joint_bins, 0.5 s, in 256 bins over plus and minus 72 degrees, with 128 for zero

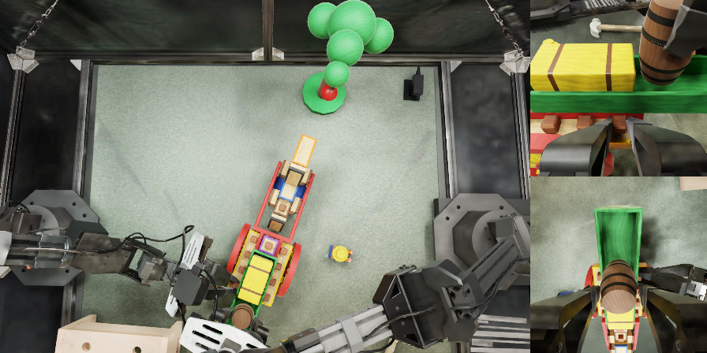R joints 19 48 -61 -9 111 -50, -137 39 178, 16 -8 -98, 37 93 -1, 40. L joints -8 0 56 24 -26 -14, -89 63 103, -30 -82 -49, -94 34 -1, 11. Camera 14 -3 861, 15 1 -99, 1 -100 0

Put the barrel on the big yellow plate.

128 125 137 128 122 129 0 128 128 128 128 128 128 0
